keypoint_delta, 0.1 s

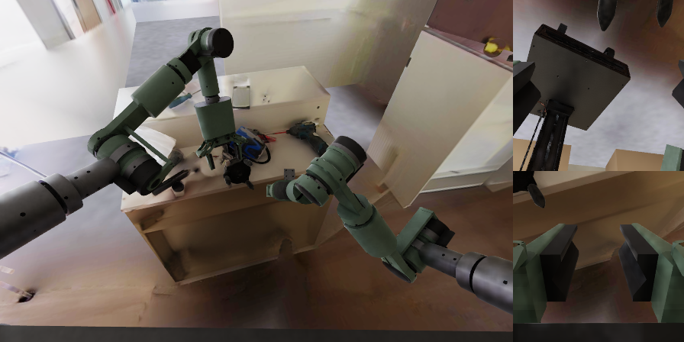R 80 564 432, -2 80 60, 100 3 -1, 28. L -93 540 520, 12 96 -25, 88 2 47, 75. Base. Head 0 48. Camera 709, 0 74 67, 100 0 0

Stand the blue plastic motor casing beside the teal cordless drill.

R500500500496500500505501500 L500500500500500500500500500 B510501500
